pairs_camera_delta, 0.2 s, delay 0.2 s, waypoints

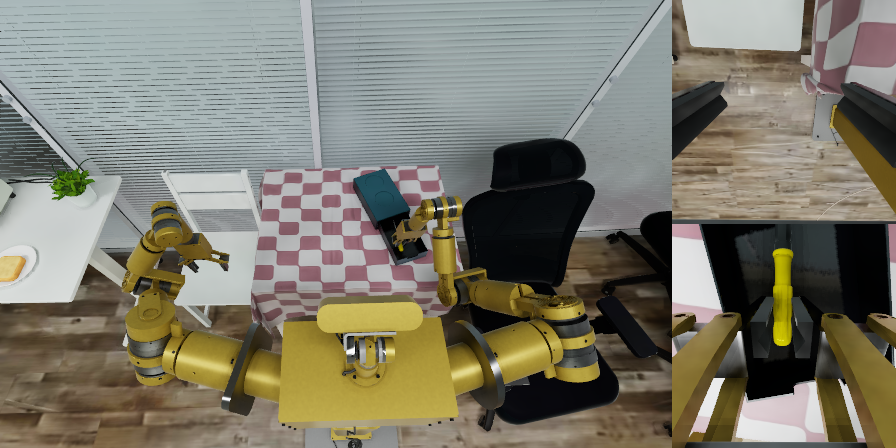R 252 74 1372, -3 31 95, 99 -11 7, 14. L -432 161 1223, 3 52 85, 100 -5 -1, 91. Camera 1240, -1 -54 -84

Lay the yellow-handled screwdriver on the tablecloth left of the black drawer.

R: position x=-1 y=-15 z=-61 rotation rx=+0.8 ry=+0.2 rz=-0.2 grip=-14 | L: position x=+0 y=+0 z=+0 rotation rx=+0.0 ry=+0.0 rz=-0.1
